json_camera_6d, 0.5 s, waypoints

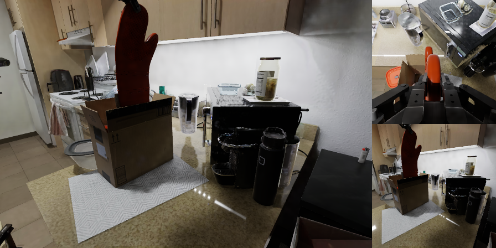R -169 -376 575, 37 61 70, 76 24 -61, 17. Camera 480, -1 -94 -34
{"arm": {"position": [-0.169, -0.376, 0.575], "rotation": [0.538, -0.756, 0.372, 0.759, 0.242, -0.605], "gripper": 0.017}}

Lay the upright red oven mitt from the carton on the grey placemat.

{"arm": {"position": [-0.172, -0.383, 0.465], "rotation": [0.559, -0.757, 0.339, 0.763, 0.309, -0.568], "gripper": 0.000}}
